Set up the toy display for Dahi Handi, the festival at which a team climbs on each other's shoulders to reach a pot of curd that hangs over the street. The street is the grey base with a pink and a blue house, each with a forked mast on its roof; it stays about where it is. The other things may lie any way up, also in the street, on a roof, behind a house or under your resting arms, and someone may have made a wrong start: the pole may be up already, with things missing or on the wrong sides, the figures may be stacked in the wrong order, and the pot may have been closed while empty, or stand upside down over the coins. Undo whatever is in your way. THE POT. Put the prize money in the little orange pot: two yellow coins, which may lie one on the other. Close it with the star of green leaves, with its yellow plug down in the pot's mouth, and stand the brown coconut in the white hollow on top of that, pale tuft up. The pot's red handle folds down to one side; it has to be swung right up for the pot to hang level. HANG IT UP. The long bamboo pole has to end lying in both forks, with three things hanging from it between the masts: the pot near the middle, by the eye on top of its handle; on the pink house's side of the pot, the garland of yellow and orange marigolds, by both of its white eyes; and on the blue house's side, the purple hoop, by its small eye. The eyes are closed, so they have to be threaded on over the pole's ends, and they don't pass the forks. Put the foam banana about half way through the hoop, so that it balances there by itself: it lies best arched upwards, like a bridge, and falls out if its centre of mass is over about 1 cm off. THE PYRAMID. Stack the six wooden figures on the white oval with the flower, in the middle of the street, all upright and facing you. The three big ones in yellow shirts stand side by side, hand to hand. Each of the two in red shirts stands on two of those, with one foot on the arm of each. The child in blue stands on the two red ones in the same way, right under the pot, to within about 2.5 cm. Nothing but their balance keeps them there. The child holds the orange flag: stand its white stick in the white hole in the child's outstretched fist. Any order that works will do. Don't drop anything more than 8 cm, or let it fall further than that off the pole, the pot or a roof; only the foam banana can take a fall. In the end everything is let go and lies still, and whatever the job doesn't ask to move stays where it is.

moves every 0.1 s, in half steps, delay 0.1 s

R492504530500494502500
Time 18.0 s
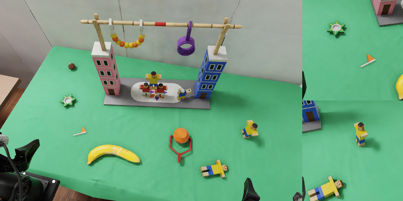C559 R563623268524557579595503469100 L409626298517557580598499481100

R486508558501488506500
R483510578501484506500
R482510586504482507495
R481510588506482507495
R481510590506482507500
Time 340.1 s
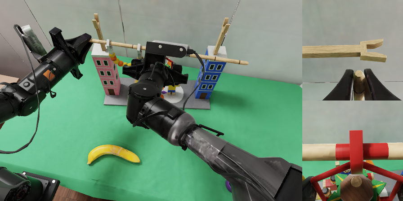C559 R501609349517551584598503478078 L457598361550503587502400502010

hold
hold
R502502500500500502514
R502502500500500502505
hold
hold
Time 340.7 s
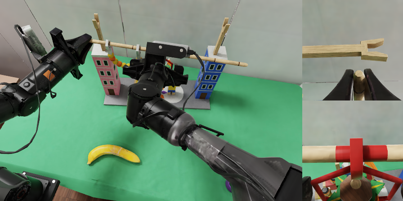C559 R501609349517551584597503478083 L458598361550503587503400501009

hold
hold
hold
R496484480
R491474461500500498500
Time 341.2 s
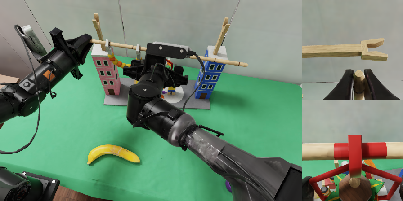C559 R501609349517551584597504478083 L458598361550503587503400501009

R486468446
R488468437
R497490449482500502493
R504512462466500505493
R508540463455498508489
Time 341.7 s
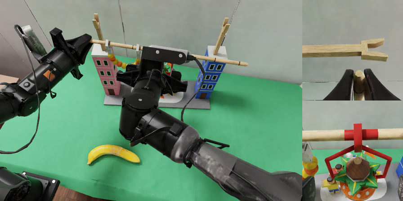C559 R498605339515556581598504479076 L458598361550503587503400502009

R513556458453498509492
R523568456452500507489
R529574457454500506492
R525560466464500502500
R532560468466500502492
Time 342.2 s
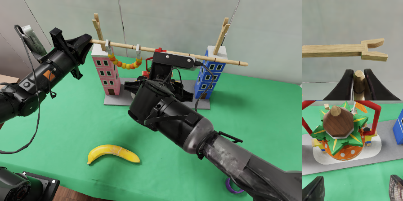C559 R503617331512579560597504476061 L458598361550503587503400502009

R541562470464500502493
R537556473467498501500
R543558474467500501492
R549560473467500501492
R549560471467500501500
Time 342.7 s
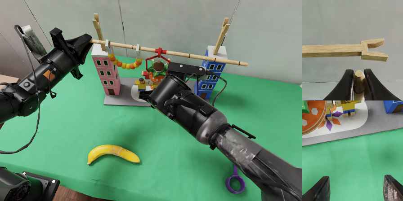C559 R512629326512590541597499474047 L458598361550503587503400502009

R551558472468500503492
R553556472468500505493
R557558471468498505500
R536540480479498505500
R536538480480498504495
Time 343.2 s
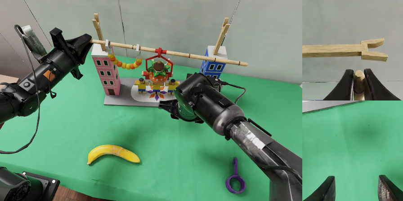C559 R525640320511597520596494472040 L458598361550503587503400502009

R544540478479498505495
R555548473475498506500
R540538479480498504500
R540536477481498506500
R545540471479500507500
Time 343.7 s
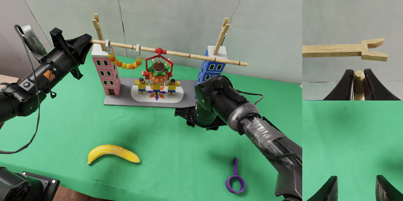C559 R535647315509599506596493473036 L458598361550503587503400502009

R554548465475500508500
R539538473481498506500
R540538468481498508500
R545540463479498509500
R554546457477498509500
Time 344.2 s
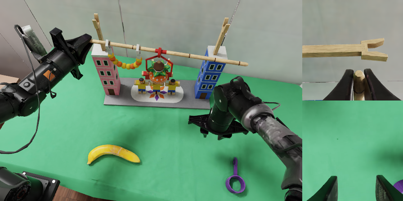C559 R546654308505600492596493472036 L458598361550503587503400502009

R540536468481498508500
R539536465482498510500
R544538459480498511500
R547540455478498511500
R537534463482498510500
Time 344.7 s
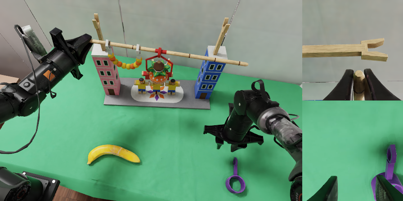C559 R557661300500598479596494473036 L458598361550503587503400502009

R530530469486498509500
R524526472488498509500
R523524472488498509500
R517522476490498508500
R514520478490498508500
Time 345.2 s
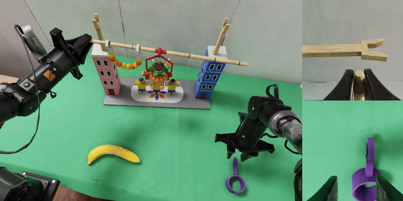C559 R564665295497596472596496474036 L458598361550503587503400502009

R511518483492498508500
R507516486494498508500
R505514485493500506500
R505514485493500506500
R505516487493500506500
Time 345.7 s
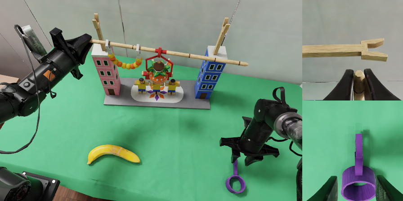C559 R566667292495595469597497474036 L458598361550503587503400502009

R504514489493500506500
R498510492495500505500
R497508495
R495508497
R495506497
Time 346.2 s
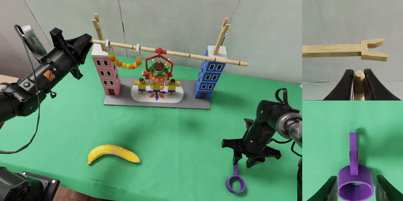C559 R568667291494594467596497474036 L458598361550503587503400502009

R493506497
R495506497
R496504499
hold
hold
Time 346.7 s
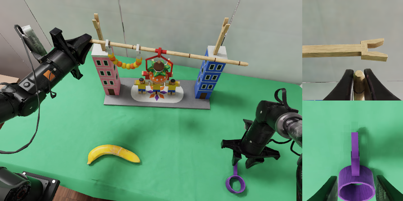C559 R567668291492594466597498474036 L458598361550503587503400502009

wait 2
R498516492
R497532486
R498528490
R498530492502498500500
R501528494
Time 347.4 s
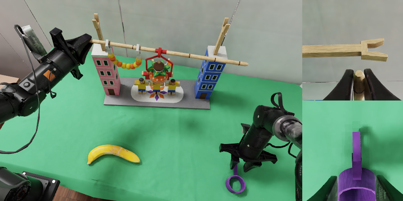C559 R566672288492593465597499474036 L458598361550503587503400502009

R501526494
R501524496
R501522496
R502520498
R502516498
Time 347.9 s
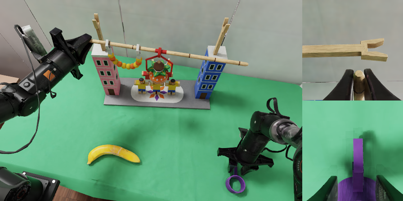C559 R566677286492594466597499475036 L458598361550503587503400502009

R502514498
R502516498
R502516498
R502510500
R502506502
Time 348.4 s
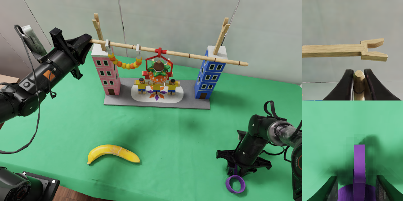C559 R565680286492594466597499475036 L458598361550503587503400502009

R502502502
hold
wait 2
R502502502500500498465
R502500502500500498465
R502500502500500500480
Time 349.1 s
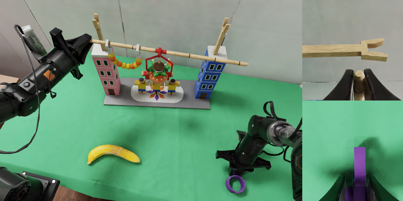C559 R565680286492594466597499475009 L458598361550503587503400502009

R502500502500500500492
R502500502500500500492
R500500502500500500492
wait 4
R500474500
R500448500
R499440504513500493492
R497442507526500488492
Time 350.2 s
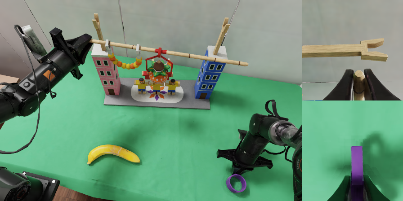C559 R566675286493594468597499475009 L458598361550503587503400502009

R498452517537500483492
R495458524543500482492
R497458540547502481492
R497454550549502483492
R497446558549502483492
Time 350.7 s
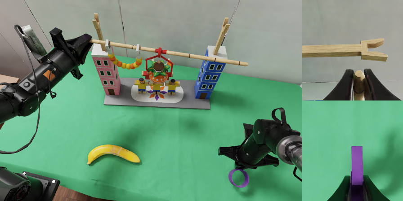C559 R566666292504600495596494473009 L458598361550503587503400502009

R495438561549500483492
R494432563550500485492
R494426565550500487492
R495422567552500486492
R495416569552500486492
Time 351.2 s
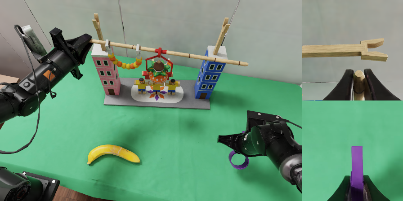C559 R565653304516595527595492471009 L458598361550503587503400502009

R496410573553498488492
R496404575555498490492
R495398577556496492492
R492392576557496491492
R492388574556494492492
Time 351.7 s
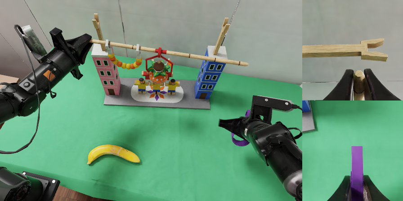C559 R566637318523579556595494470009 L458598361550503587503400502009

R491384572556494494492
R493380569556492494492
R494378565556492496492
R494384557554490496492
R493388551553488498492
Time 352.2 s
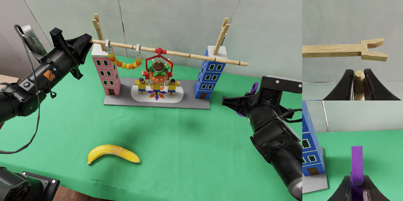C559 R566617332525554581596498472009 L458598361550503587503400502009

R489412535543486501492
R486434522533486501492
R480456511521490501492
R479474505511494502492
R480484500506498501491
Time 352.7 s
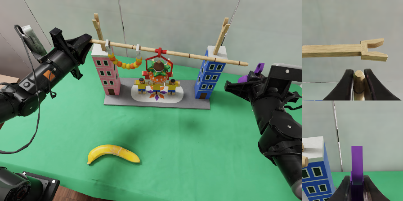C559 R564606338519537591598503478010 L458598361550503587503400502009

R477486499
R482488500
R487490499
R496490499
R500490500
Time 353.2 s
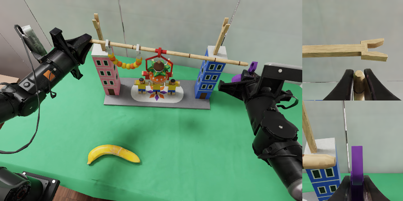C559 R559606338517536592598504480010 L458598361550503587503400502009

R502490500
R502490500
R502490500
R502490500
R502492500
R500492500
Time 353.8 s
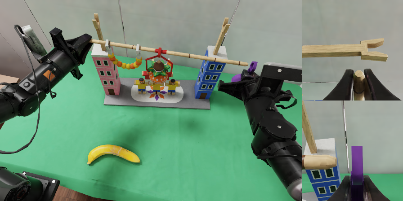C559 R560605338518536592598504480010 L458598361550503587503400502009

R500494500
R500496500
hold
hold
R495496497
R491494496502502500491
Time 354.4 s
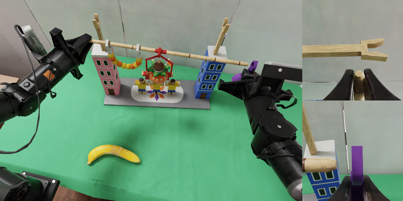C559 R559605338518535592598504479010 L458598361550503587503400502009

R489492496
R489492496
R487494499
R488496501
R486498501
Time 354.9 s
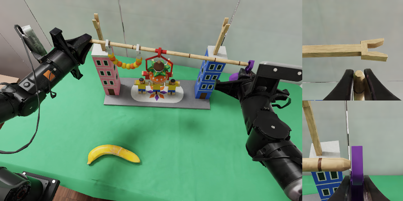C559 R556604338519534592598503479010 L458598361550503587503400502009

R486500503
R486502503
R480504504
R479504505
R479504505
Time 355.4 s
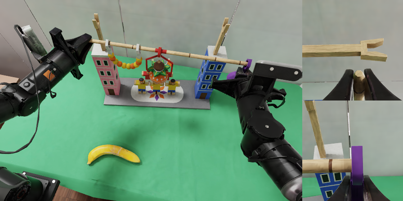C559 R554603338520533592598503478010 L458598361550503587502400502010

R486504503
R495504503
R498506502
R498506502
R498506500
R498506500
R498504500
R498504500
hold
